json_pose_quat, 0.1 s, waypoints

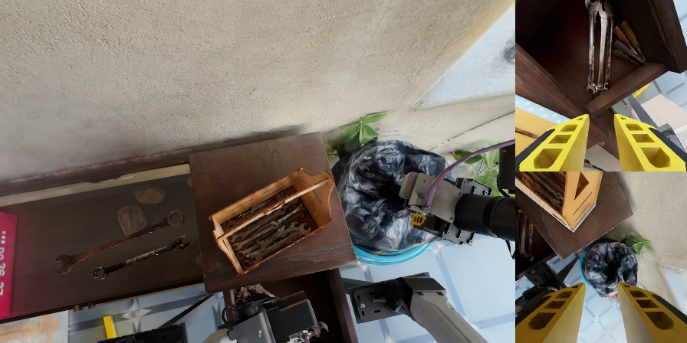R 185 -308 254, 36 17 -92, 83 -52 23, 40. L 38 30 73, -3 -1 -100, -80 60 1, 30. Camera 141 6 758, 31 -6 -95, -19 -98 0
{"right": {"position": [0.185, -0.308, 0.254], "rotation": [0.018, 0.848, 0.492, 0.199], "gripper": 0.040}, "left": {"position": [0.038, 0.030, 0.073], "rotation": [0.014, 0.446, -0.895, 0.000], "gripper": 0.030}}

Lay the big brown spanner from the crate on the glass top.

{"right": {"position": [0.211, -0.341, 0.252], "rotation": [0.025, 0.876, 0.438, 0.202]}, "left": {"position": [0.017, -0.037, 0.044], "rotation": [0.044, 0.412, -0.910, 0.023]}}
